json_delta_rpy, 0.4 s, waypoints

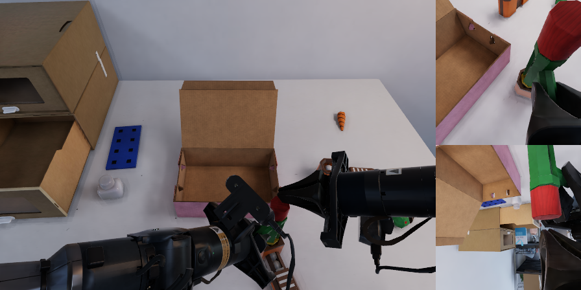R 211 -73 221, 30 77 -56, -93 37 1, 0. L 187 -34 131, 41 -57 -71, -81 -58 0, 17. Camera 10 31 575, 65 1 -76, -1 -100 -1

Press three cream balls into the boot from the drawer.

{"right": {"position": {"x": -21.0, "y": -47.2, "z": 64.4}, "rotation": {"roll": -3.2, "pitch": -5.1, "yaw": -3.5}}, "left": {"position": {"x": -1.2, "y": 1.1, "z": 2.0}, "rotation": {"roll": 0.3, "pitch": 0.2, "yaw": 0.1}, "grip": 0.02}}
